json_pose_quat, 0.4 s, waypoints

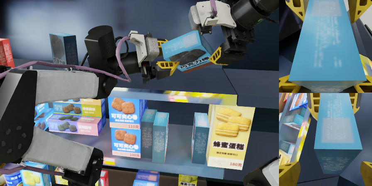R 152 -68 394, 56 53 -64, 61 26 75, 76. L 183 13 350, 21 -97 15, -61 -24 -76, 34. Camera -401 4 487, 91 15 -38, 16 -99 0
{"right": {"position": [0.152, -0.068, 0.394], "rotation": [0.121, 0.452, 0.786, 0.405], "gripper": 0.076}, "left": {"position": [0.183, 0.013, 0.350], "rotation": [0.184, 0.287, -0.586, 0.735], "gripper": 0.034}}

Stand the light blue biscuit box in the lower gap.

{"right": {"position": [0.173, -0.056, 0.379], "rotation": [0.115, 0.445, 0.782, 0.420]}, "left": {"gripper": 0.023}}
